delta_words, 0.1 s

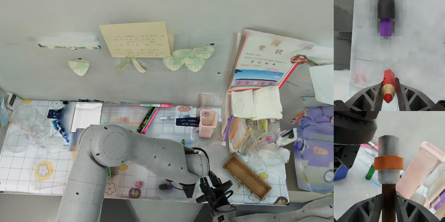R 133 1122 253, -29 26 92, 80 -47 38, 15. L 64 1170 213, 0 100 -1, -9 1 100, 15. Camera 1227, -1 91 41, 100 1 0

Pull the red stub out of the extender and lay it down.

R right 0 close 15 L down 7 near 2 tipleft 1 close 15
